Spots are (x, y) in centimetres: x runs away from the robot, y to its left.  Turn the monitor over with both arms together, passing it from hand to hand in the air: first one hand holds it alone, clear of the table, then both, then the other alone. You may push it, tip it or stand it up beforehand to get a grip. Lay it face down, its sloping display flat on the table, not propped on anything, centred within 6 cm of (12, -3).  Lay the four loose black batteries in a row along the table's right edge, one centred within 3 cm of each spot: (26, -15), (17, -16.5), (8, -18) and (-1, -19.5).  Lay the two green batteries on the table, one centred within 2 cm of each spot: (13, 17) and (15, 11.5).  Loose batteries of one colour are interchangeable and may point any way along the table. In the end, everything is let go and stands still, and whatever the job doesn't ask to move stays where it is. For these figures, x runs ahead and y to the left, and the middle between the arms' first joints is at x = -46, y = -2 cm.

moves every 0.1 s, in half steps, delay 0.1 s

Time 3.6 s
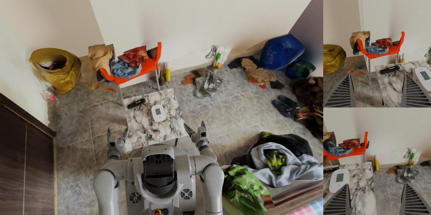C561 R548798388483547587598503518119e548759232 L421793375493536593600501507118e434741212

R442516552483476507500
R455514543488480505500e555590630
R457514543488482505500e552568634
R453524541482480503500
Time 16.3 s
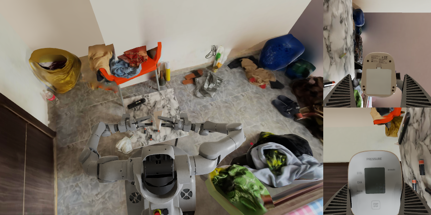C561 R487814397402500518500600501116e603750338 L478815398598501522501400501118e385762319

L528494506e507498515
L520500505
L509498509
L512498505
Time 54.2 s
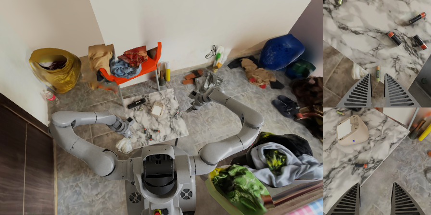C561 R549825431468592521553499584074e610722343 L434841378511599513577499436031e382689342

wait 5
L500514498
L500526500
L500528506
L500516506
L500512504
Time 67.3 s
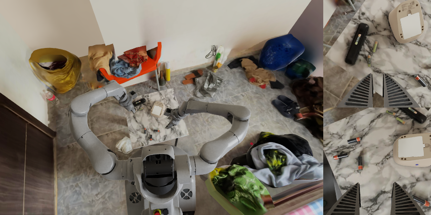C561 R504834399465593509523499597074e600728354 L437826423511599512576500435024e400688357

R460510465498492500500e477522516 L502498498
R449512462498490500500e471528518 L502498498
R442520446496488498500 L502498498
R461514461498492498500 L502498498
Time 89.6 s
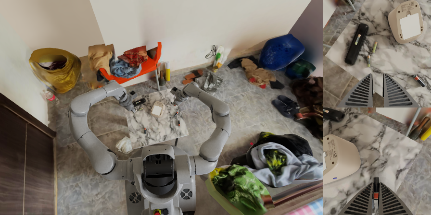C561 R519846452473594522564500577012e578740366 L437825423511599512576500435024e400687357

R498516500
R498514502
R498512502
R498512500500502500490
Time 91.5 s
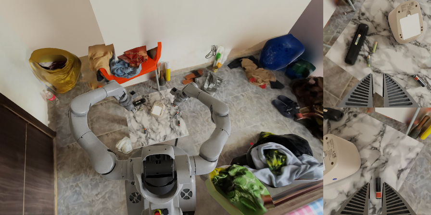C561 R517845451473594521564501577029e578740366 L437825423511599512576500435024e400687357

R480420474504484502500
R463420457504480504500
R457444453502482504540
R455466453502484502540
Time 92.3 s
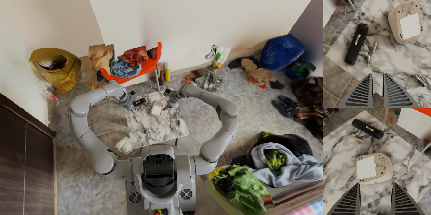C561 R501826434464592516544502590072e586733364 L437825423511599512576500435024e400687357

R453502450502486502500
R450502446502484504500
R450502446502484504500
R452506448502486504500
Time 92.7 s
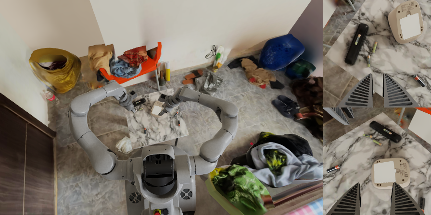C561 R491826423460591513535502594072e586735364 L437825423511599512576500435024e400687357

R450512446502486504500
R448512444500484504500
R448518446500484502500
R450520448502484502500
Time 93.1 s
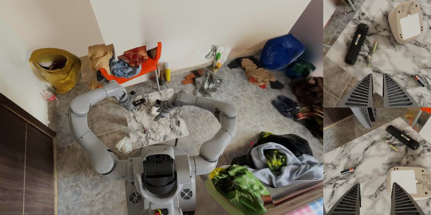C561 R481828412457590509525502597072e585737364 L437825423511599512576500435024e400687357

R450522448502484504500
R451528452502486504500e484532495
R455530455502486502500e480534495
R459530455502486502500
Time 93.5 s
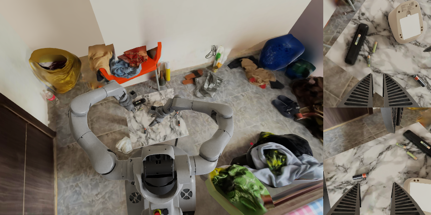C561 R471833402454589505515502599072e582741364 L437825423511599512576500435024e400687357

R472522466502490502500
R476518472500490502500
R479516480502488502500
R481514483502490502500
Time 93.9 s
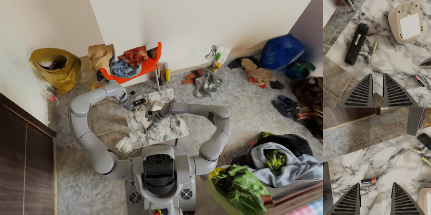C561 R466837396452588502507501600072e579745363 L437825423511599512576500435024e400687357

R485512487500492502500
R489512487500492502500
R492508493
R494508494
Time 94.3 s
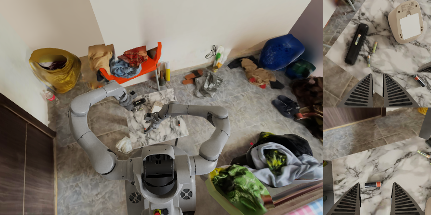C561 R463839393451587500502501600072e578746363 L437825423511599512576500435024e400687357

R494508494502496500500
R494508496502494500500
R492506493502494502500
R492506495
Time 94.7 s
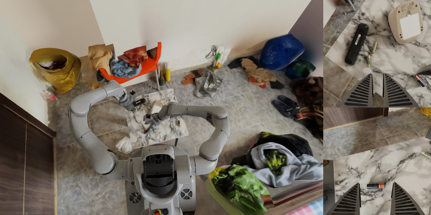C561 R462840391451587499500501600072e577747363 L437825423511599512576500435024e400687357

R496506498
R500504500
hold
hold
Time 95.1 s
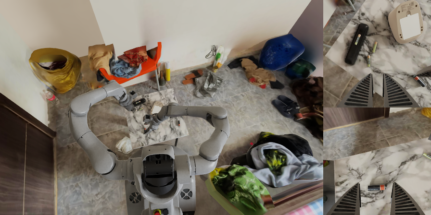C561 R461841391450587499499500600072e577747363 L437825423511599512576500435024e400687357

hold
hold
hold
hold
hold
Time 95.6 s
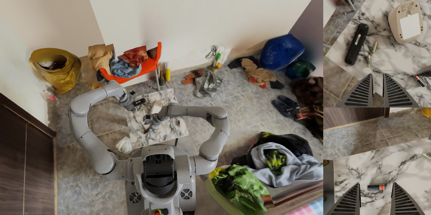C561 R461841391450587499498500600072e577747363 L437825423511599512576500435024e400687357

R498514500500498500500
R496524500
R492526497
R494516498
R496512496
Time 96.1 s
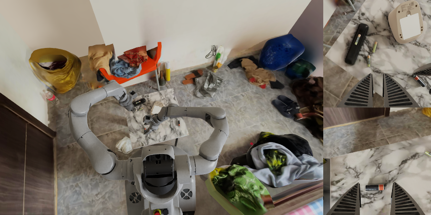C561 R461845391450587499498500600072e576748363 L437825423511599512576500435024e400687357

R496512498
R496514498
R496512498
R496508496
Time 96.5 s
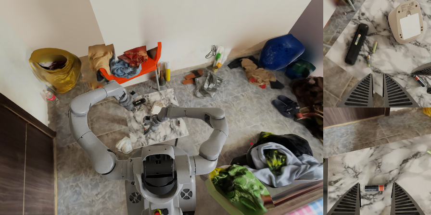C561 R460847391450587499498500600072e576750362 L437825423511599512576500435024e400687357

R496508496500498500493
R496510498500498500493
R496508498498498500492
R496506498
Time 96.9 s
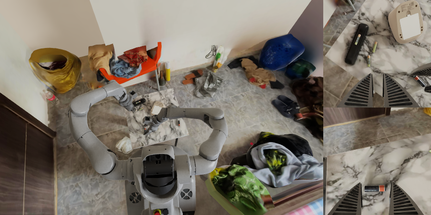C561 R460849391450587498497500600064e575750362 L437825423511599512576500435024e400687357

hold
hold
hold
hold
R500500498500500500460
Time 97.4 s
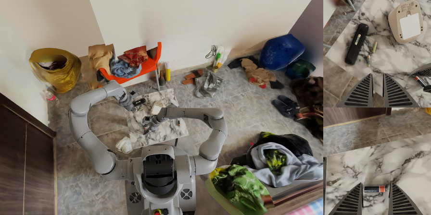C561 R459849391450587498496501600061e574750362 L437825423511599512576500435024e400687357

R500500498500500500460
R500500498500500500460
R500500500500500500460
R500500500500500500460
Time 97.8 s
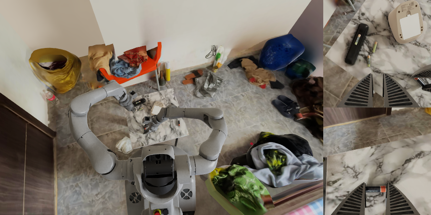C561 R459849391450587498496501600047e574750362 L437825423511599512576500435024e400687357

R500484500
R500470500
R502450504
R504440504
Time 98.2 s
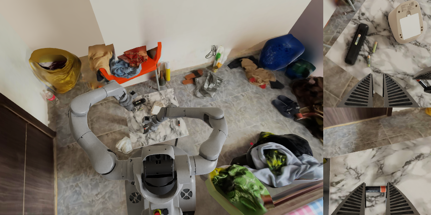C561 R459846390450587497496501600047e575749363 L437825423511599512576500435024e400687357

R504460506
R504486506
R502496504
R502496502
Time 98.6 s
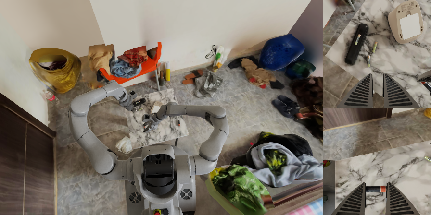C561 R459840390450587497496501600047e576746364 L437825423511599512576500435024e400687357

R502496502
R500496504
R500498504
R500496504
R502496504
R502496504
R502498504
R502498504
R500496504
R509488515500510500490
R516480527500518500490
R529476540500524498490
R537470549500528498490
R529478536500518500490
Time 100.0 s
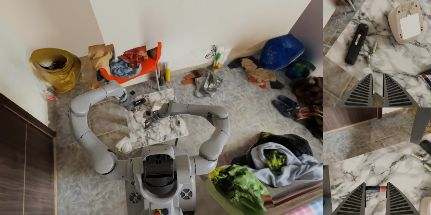C561 R462835397450587504509500600047e578746363 L437825423511599512576500435024e400687357

R532482534500516500490
R535474547498520500490
R540470555498522498490
R527482536500512498490
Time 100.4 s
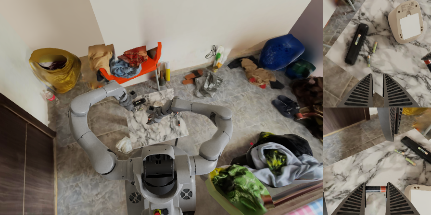C561 R468830406451586510522501598047e581745362 L437825423511599512576500435024e400687357

R529484538500512498490
R536480551500518500490
R543476565502522500490e508498497
R529486538500514498490
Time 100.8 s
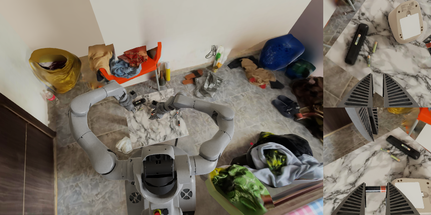C561 R474826415452586516532500595047e582743362 L437825423511599512576500435024e400687357

R530496532498514498490
R535490549498518500490
R544488561500522500490
R529494536500514500490
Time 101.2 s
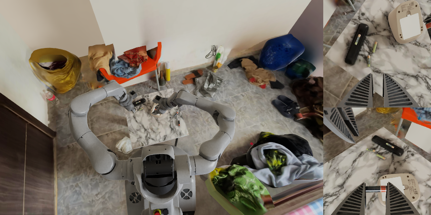C561 R480823425455586522543500590047e583743362 L437825423511599512576500435024e400687357

R530498534498512500490
R537498549498518500490
R540494561500522500490
R525496536500512500490
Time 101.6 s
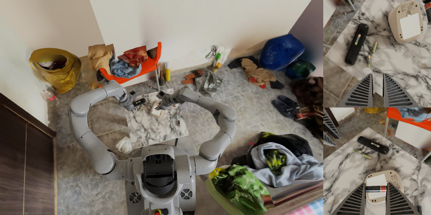C561 R487823434457586527553500585047e583742362 L437825423511599512576500435024e400687357

R526500532498512500490
R534498551498518500490
R540496561500520500490
R523498536500512500490
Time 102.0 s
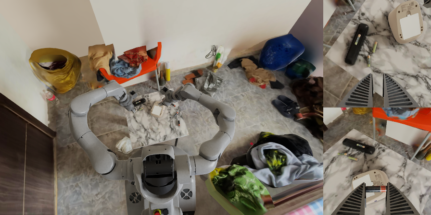C561 R493823444461587531562500578047e582742363 L437825423511599512576500435024e400687357

R521496538500512500490
R530494552500518500490
R538494563500522500490
R519494536500512502490
